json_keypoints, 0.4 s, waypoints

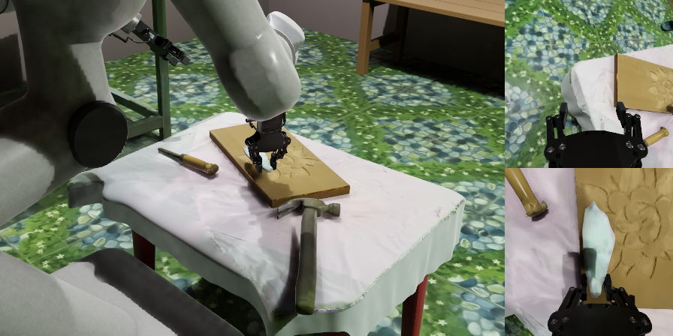R 390 -57 60, 6 13 -99, 92 -39 1, 24. L 484 342 161, 61 -40 -69, -24 -92 31, 69. Camera -418 -835 657, 62 62 -48, 71 -70 1
{"right": {"points": [382.9, -72.6, 178.7, 370.2, -48.9, 59.7, 410.5, -65.7, 60.1]}, "left": {"points": [411.2, 390.0, 243.8, 473.4, 301.4, 175.5, 495.3, 383.4, 147.5]}}

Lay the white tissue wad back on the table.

{"right": {"points": [335.9, -86.3, 175.7, 322.0, -65.9, 56.8, 358.2, -73.1, 57.1]}, "left": {"points": [411.1, 389.9, 243.8, 473.6, 301.4, 175.5, 495.3, 383.5, 147.5]}}
